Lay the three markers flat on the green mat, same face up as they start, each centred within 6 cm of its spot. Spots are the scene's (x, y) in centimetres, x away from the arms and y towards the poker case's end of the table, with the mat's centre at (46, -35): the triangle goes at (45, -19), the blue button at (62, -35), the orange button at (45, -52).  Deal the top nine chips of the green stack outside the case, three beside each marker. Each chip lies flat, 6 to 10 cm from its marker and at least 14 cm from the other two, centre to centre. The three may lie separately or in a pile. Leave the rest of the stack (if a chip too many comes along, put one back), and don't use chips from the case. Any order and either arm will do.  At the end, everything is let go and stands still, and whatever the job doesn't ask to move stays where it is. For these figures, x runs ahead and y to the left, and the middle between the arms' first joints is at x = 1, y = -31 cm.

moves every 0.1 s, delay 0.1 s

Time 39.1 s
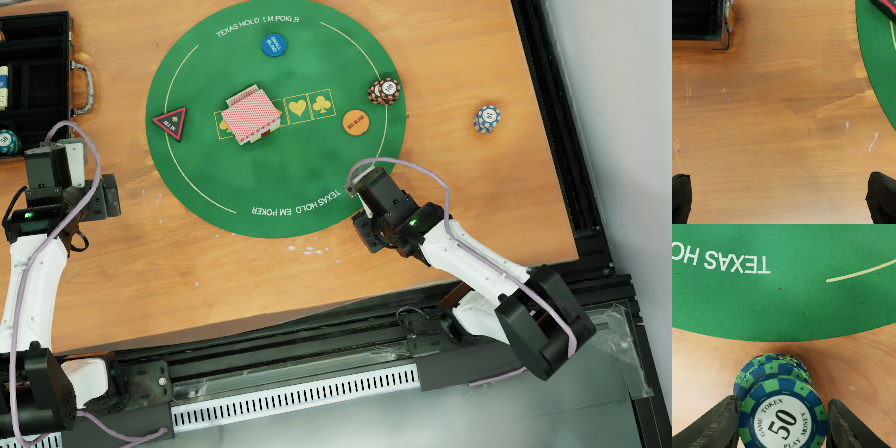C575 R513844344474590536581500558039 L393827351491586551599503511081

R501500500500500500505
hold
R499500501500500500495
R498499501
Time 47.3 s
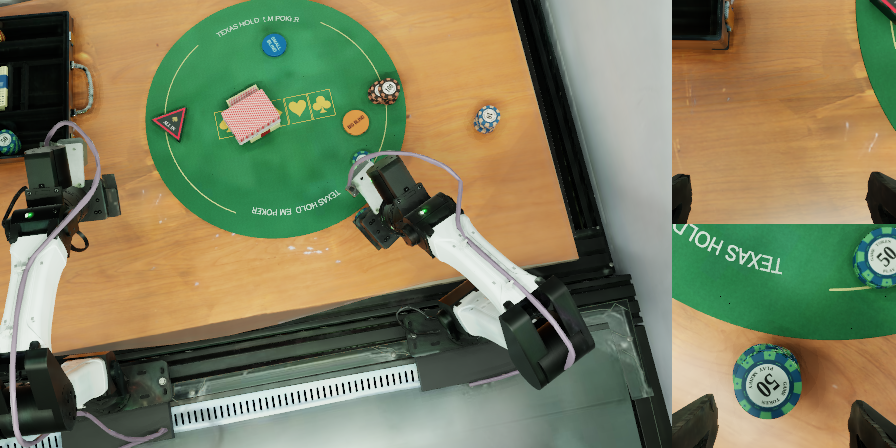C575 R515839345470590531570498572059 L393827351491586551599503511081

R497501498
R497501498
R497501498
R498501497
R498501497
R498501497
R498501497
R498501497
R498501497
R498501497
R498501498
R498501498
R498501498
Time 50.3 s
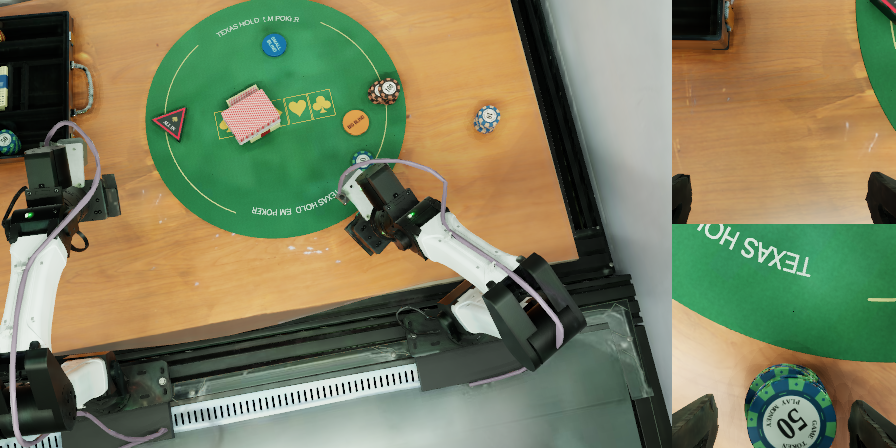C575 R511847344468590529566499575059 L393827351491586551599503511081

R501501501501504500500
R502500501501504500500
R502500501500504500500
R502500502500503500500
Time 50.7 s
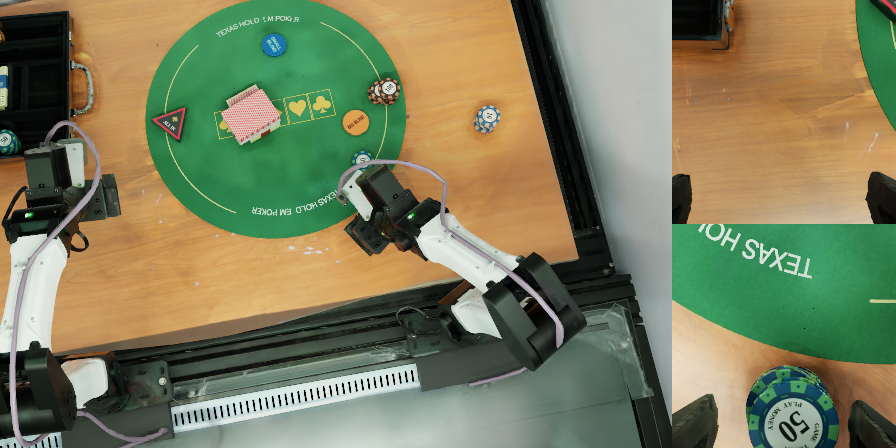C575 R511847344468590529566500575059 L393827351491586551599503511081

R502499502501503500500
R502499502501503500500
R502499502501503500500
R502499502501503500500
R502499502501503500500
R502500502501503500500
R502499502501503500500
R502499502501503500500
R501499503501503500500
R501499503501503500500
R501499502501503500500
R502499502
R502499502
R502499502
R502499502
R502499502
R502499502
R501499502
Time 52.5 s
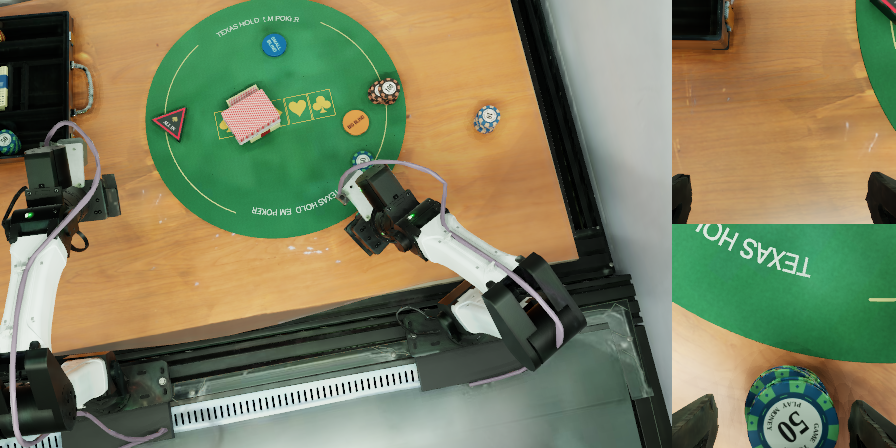C575 R511847344468590530567499574059 L393827351491586551599503511081

hold
hold
hold
R501499501
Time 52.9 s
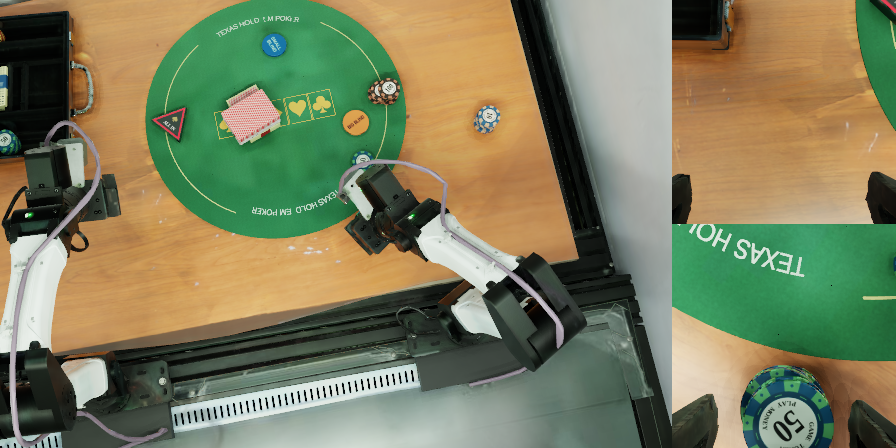C575 R511847344468590530568499573059 L393827351491586551599503511081

hold
hold
hold
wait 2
R501500500500499500468
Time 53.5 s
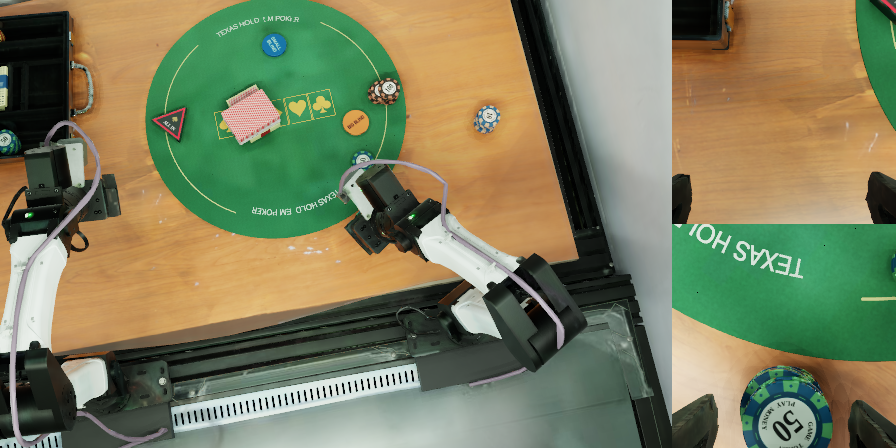C575 R511847344468590531568499573059 L393827351491586551599503511081

R501500500500499500468
R501500499499500500479
R501500500499500499489
R501500500499500499489
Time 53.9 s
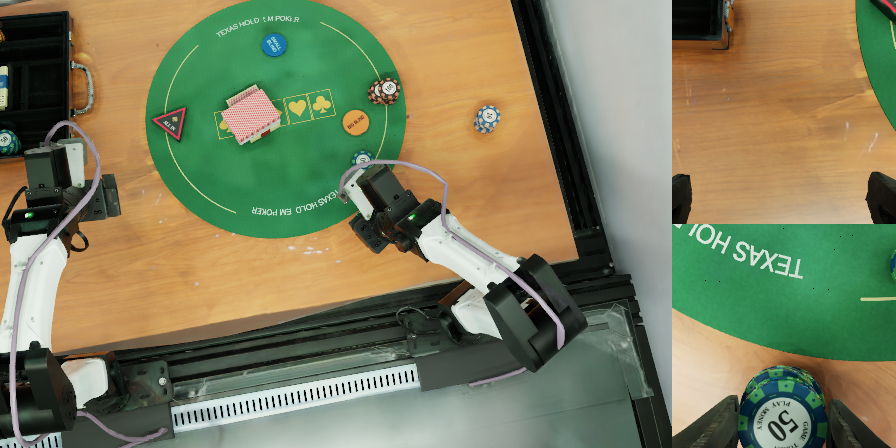C575 R511847344468590531568499573038 L393827351491586551599503511081

R501500500499500499489
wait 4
R499487500
R498474501
R481472507500498500490
R464474514502497501490
R443485520501497501490
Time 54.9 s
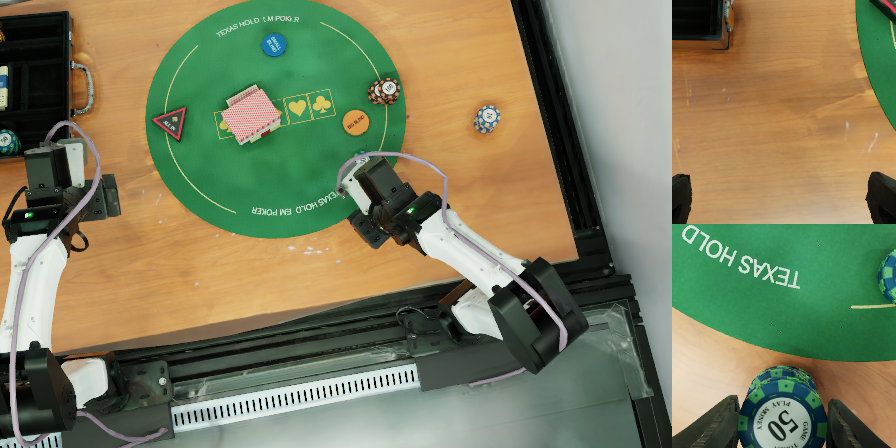C575 R510843345469590530568499573038 L393827351491586551599503511081

R429494524500497500490
R421496531501498501490
R415492536504498504490
R412489538505498506490
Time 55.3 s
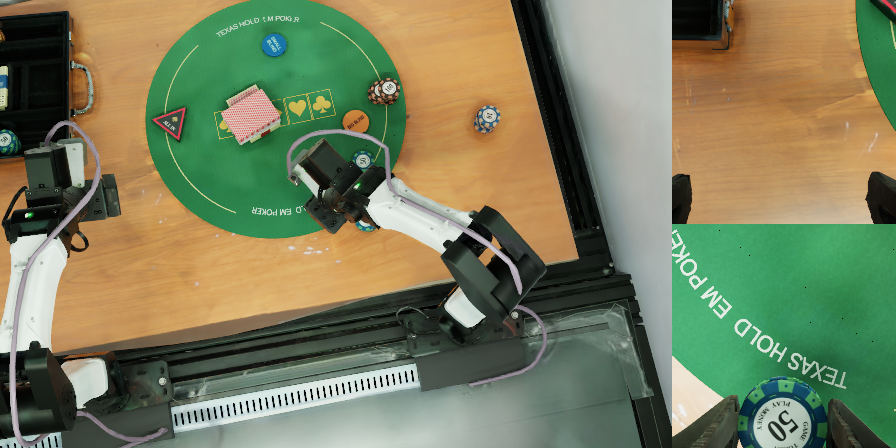C575 R489842351471593524562499578038 L393827351491586551599503511081

R412490537505497505490
R413492534504496504490
R416493531502496503490
R422495527501496501490
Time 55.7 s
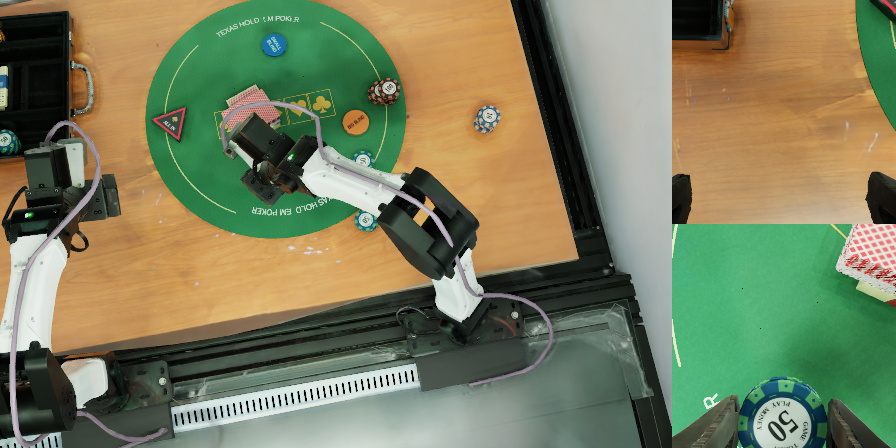C575 R461841363466590526558499581038 L393827351491586551599503511081

R427497524500496500490
R438502518500497499490
R448506512499497498490
R464515505499497497490
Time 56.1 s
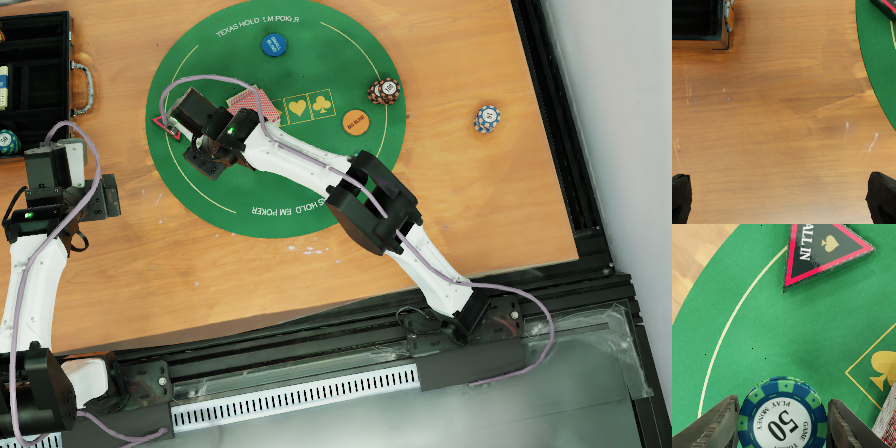C575 R437840373462589526555499584038 L393827351491586551599503511081

R473521502499498498490
R486524498
R492523497
R493515497
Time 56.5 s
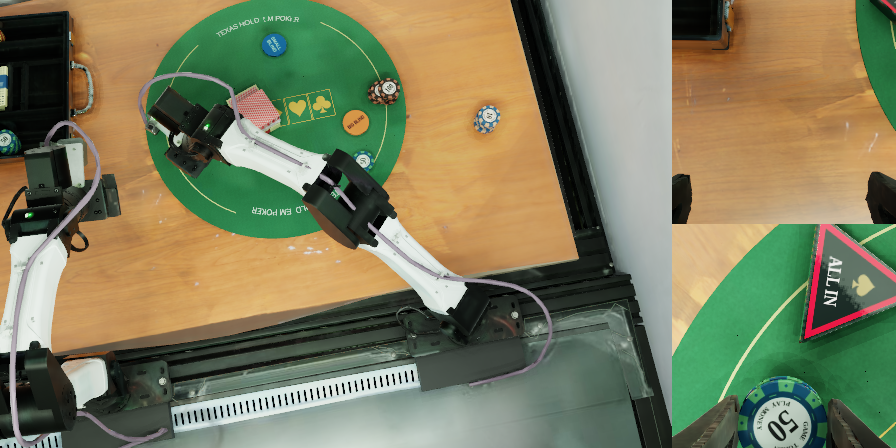C575 R431848375465591523554499584038 L393827351491586551599503511081

R492509498
R492507498
R493506497
R493505497
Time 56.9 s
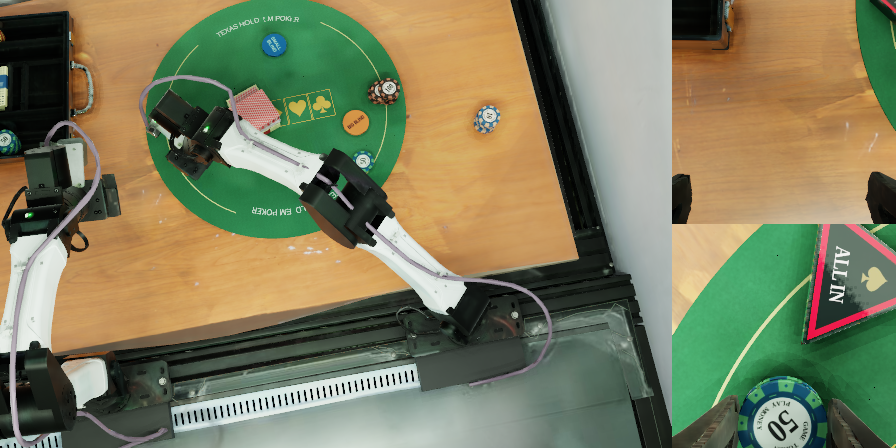C575 R430850375465591523554499584038 L393827351491586551599503511081

R494505497
R494505496
R494505496
R494505496
R494505496
R494505496
R494505496
R494505496
R495505496
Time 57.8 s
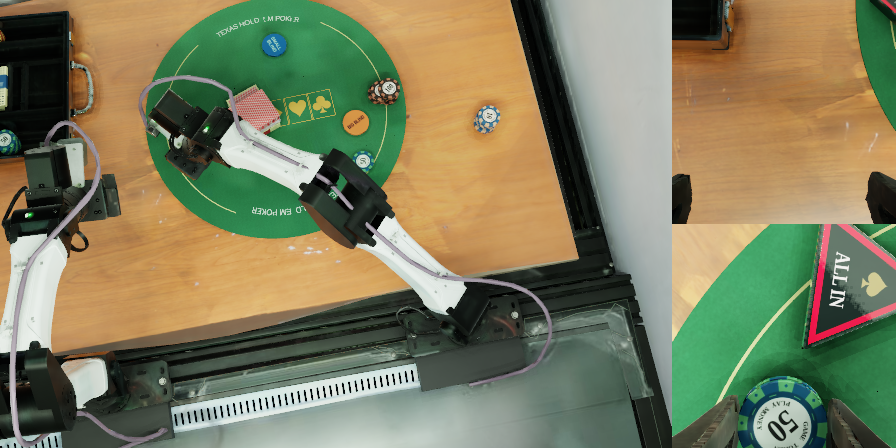C575 R430850375464590524554499584038 L393827351491586551599503511081

R497504497
R498502499
hold
hold
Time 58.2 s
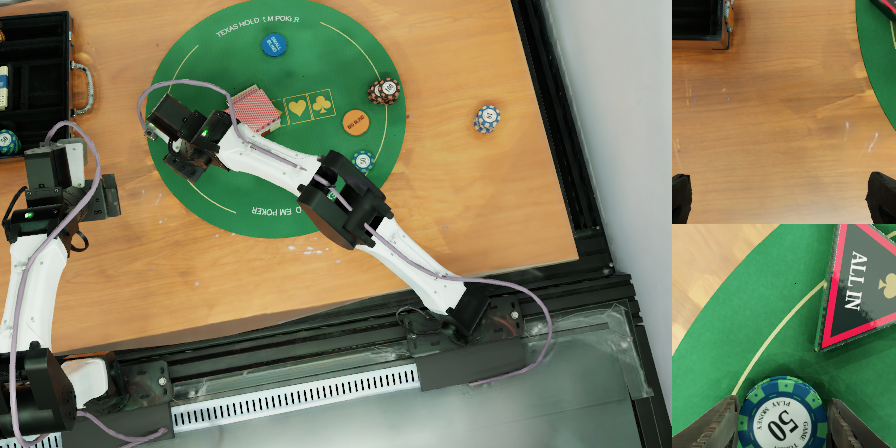C575 R429851374464590524553499585038 L393827351491586551599503511081

hold
R499500500500500500514
R499498500500500500506
R500497500500500500520
R500496500500500500512
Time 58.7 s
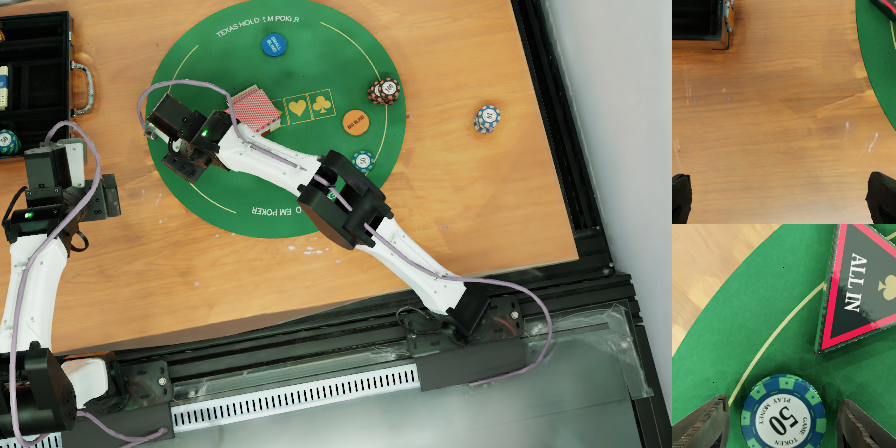C575 R429851375464590524553499585049 L393827351491586551599503511081

R500493500500500500511
R500490500
R500474500
R500459500
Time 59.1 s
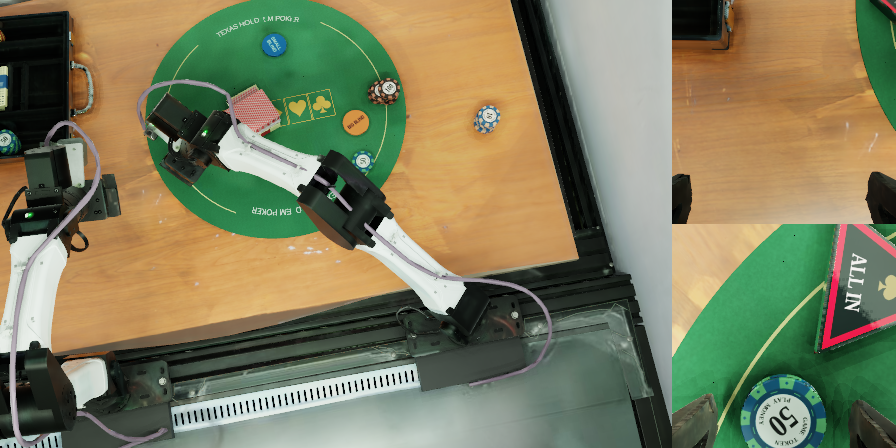C575 R429851374464590523553499585060 L393827351491586551599503511081

R506447498500502500500
R512442495501503501500
R530449488500505499500
R541448484501506501500
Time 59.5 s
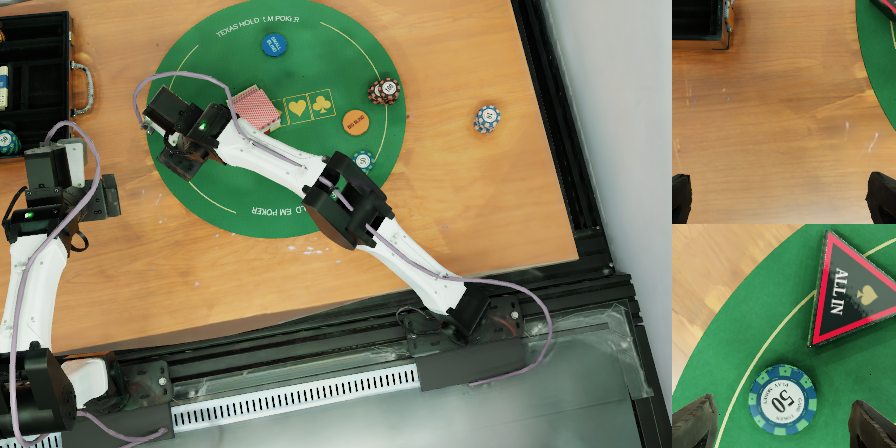C575 R430844374465591523554499584060 L393827351491586551599503511081

R556454480501508501500
R562461480502509503500
R567469482503511505500
R570475482504513506500
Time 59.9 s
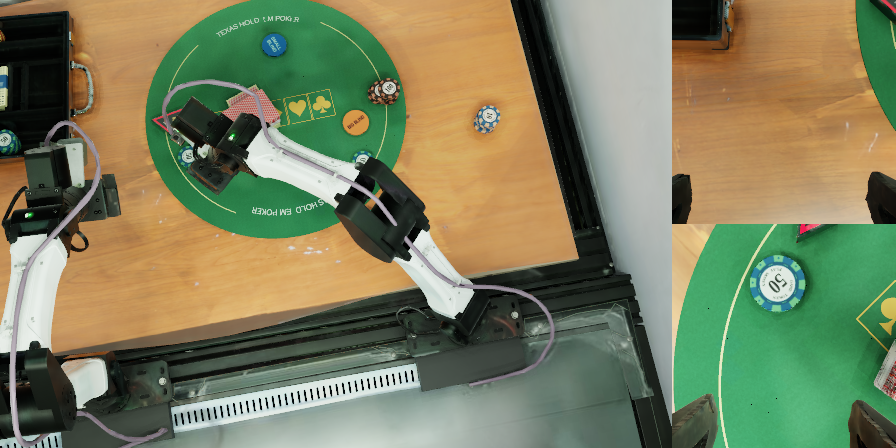C575 R448836364470593523557498582060 L393827351491586551599503511081

R573479486505515506500
R573479487505516506500
R572480487505515506500
R574483485505515505500
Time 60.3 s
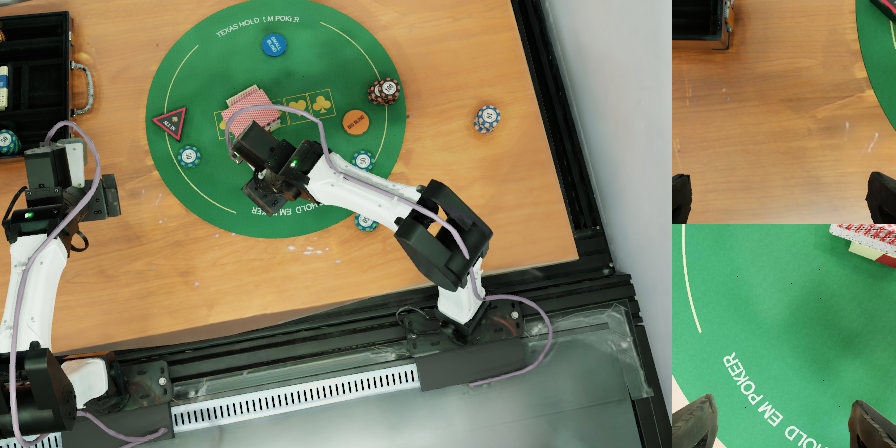C575 R472834356472592527566498575060 L393827351491586551599503511081

R576487483504515504500
R577491481503514503500
R571500482503513503500
R567510482501511501500
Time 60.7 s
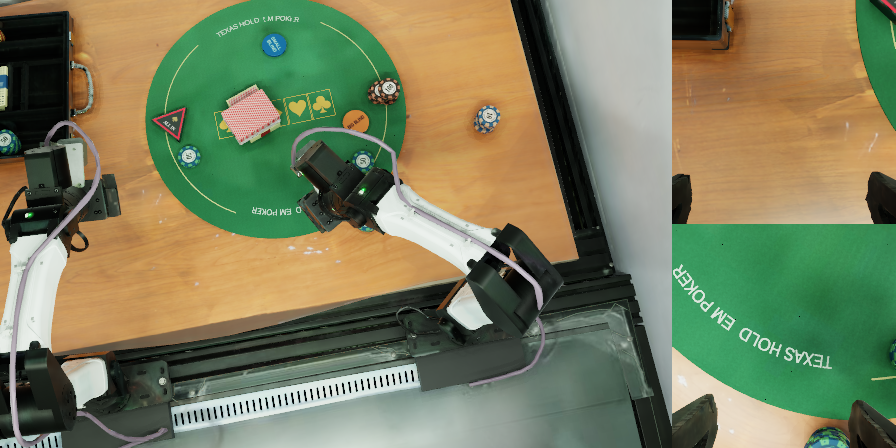C575 R495831349473590533575499566060 L393827351491586551599503511081

R549523485500508499500
R531531491499506499500
R513528496
R504521502
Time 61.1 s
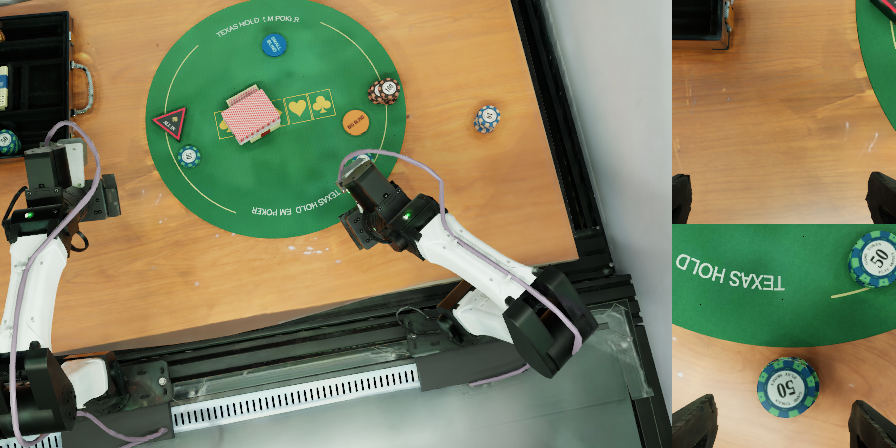C575 R511839343477591535581498559060 L393827351491586551599503511081

R499508507502501502500
R498502507503501502500
R499499506
R501499504
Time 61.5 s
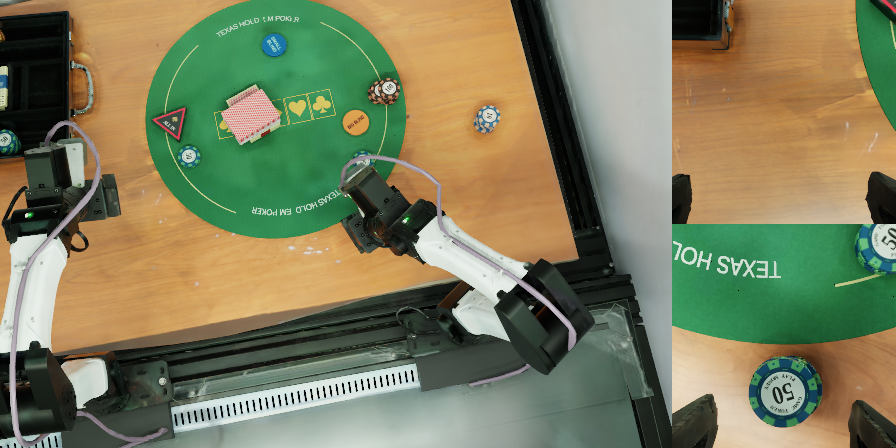C575 R511843344476590536581499558060 L393827351491586551599503511081

R502499502
R503500502
R503500501
R503500501
R503500501
R503500501
R503500501
R503500502
R502499502
R502499502
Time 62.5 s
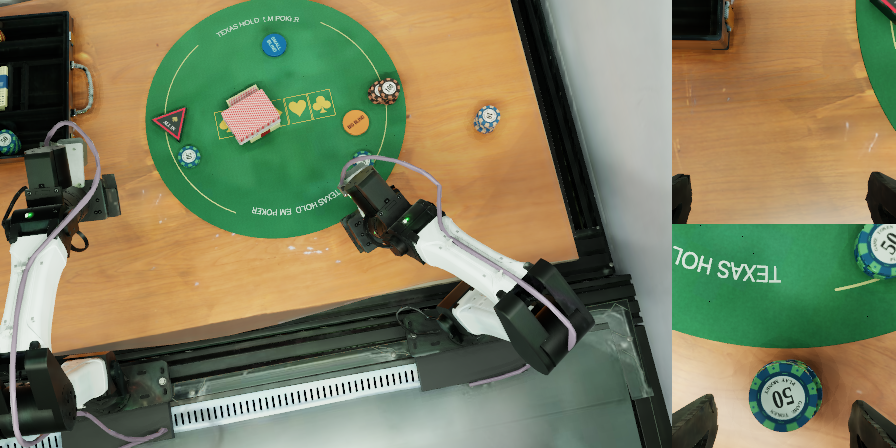C575 R511843344476590536582499558060 L393827351491586551599503511081

R502499501
R501499501
R501499502
R501499502
R501499501
R501499501
R501499501
R501499502
R501499502
R501499501
R501499501
R500504501
R498509502
R498511502
R497512502
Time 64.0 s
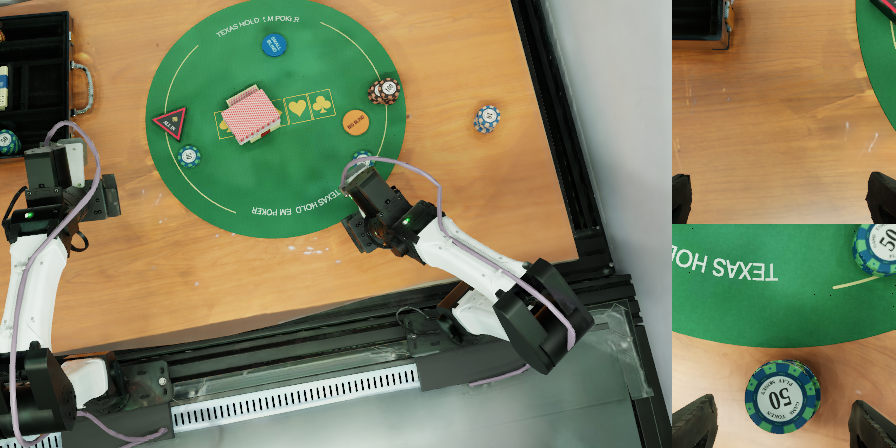C575 R511844344476590536582498558060 L393827351491586551599503511081

R497510502500500501500
R496508503
R496508502
R497508502
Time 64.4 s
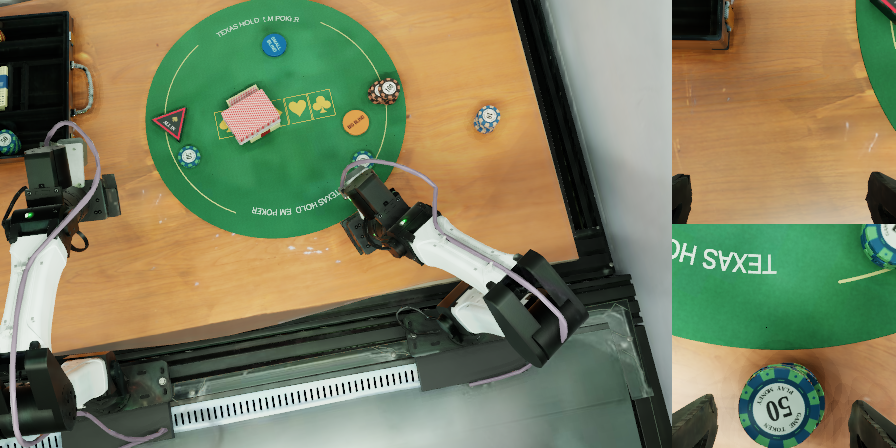C575 R511847344477590536582498558060 L393827351491586551599503511081

R498507501
R498505501
R498502501
R498501501
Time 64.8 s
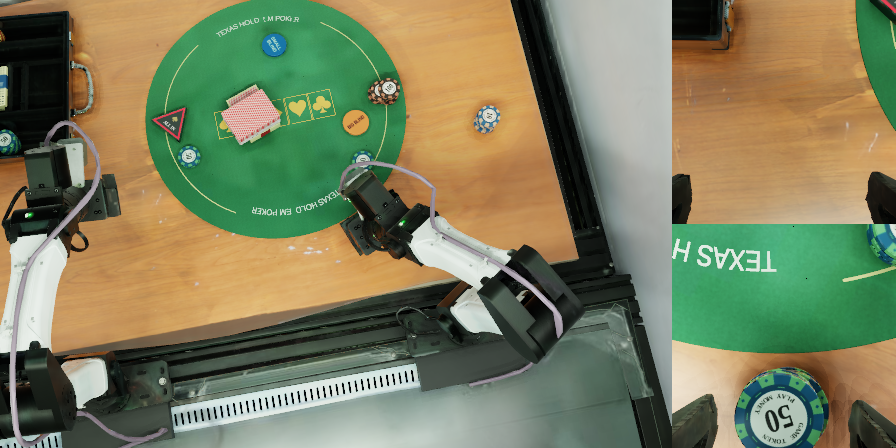C575 R511849345476590536582498558060 L393827351491586551599503511081

hold
hold
hold
hold
hold
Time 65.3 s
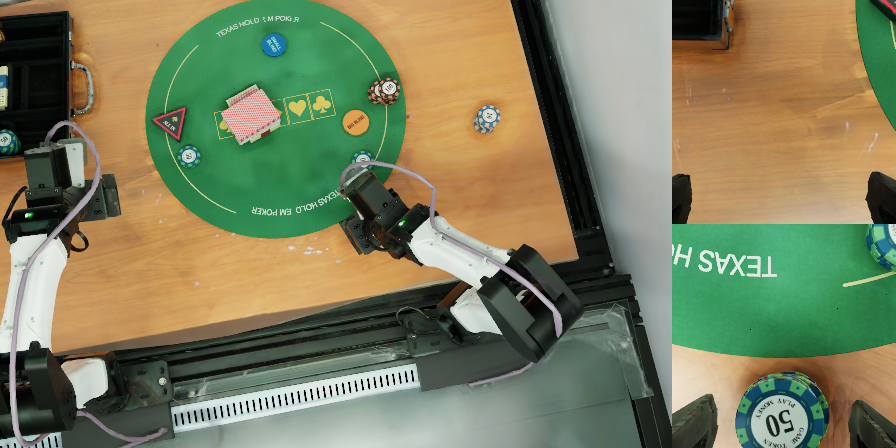C575 R511849345476590537582498558060 L393827351491586551599503511081

hold
hold
hold
R499500499500500501467
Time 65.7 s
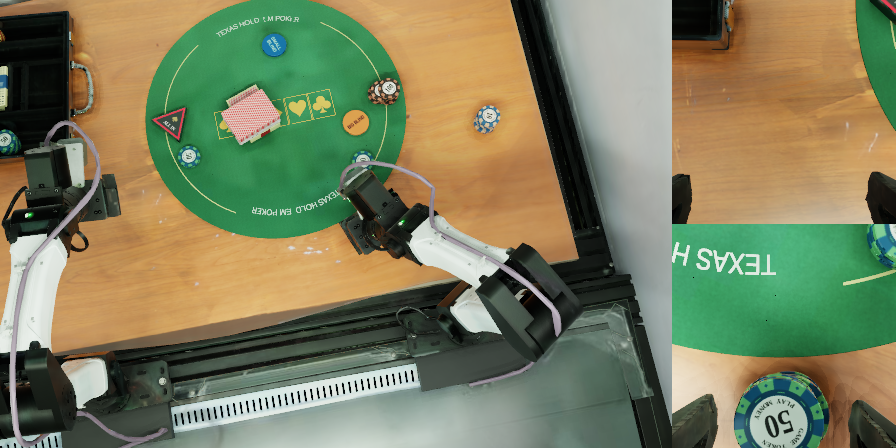C575 R511850345476590537582498557060 L393827351491586551599503511081

R499500500500500501467
R499500500500500500479
R500500500500500500489
R500500500500500500489
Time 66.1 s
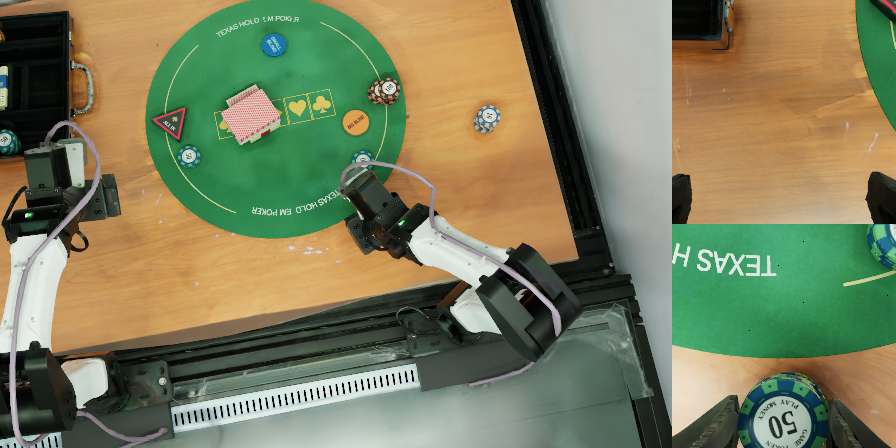C575 R511850345476590537582498557039 L393827351491586551599503511081

R500500499500500500489
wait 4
R499486500
R499473502
R494469519
R487468538501501501490
R482479562500502501490
R479490573499501499490
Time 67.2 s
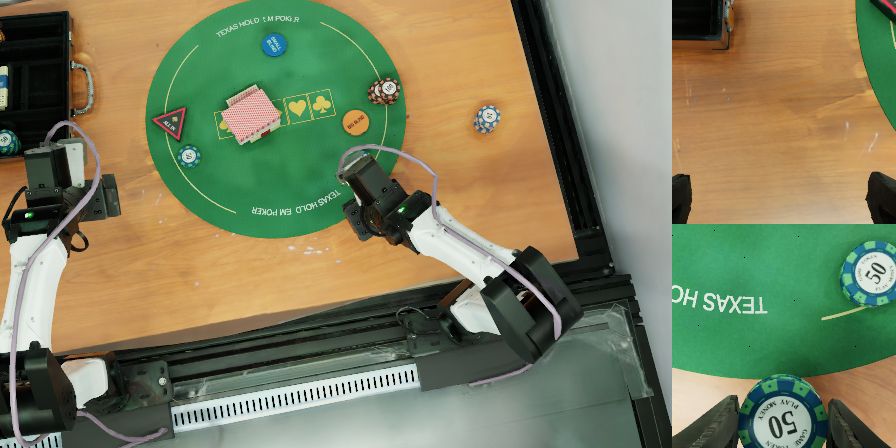C575 R509843352476590538584499555039 L393827351491586551599503511081

R476494581500501499490
R472490586503500501490
R470487589504500502490
R471487589504501502490
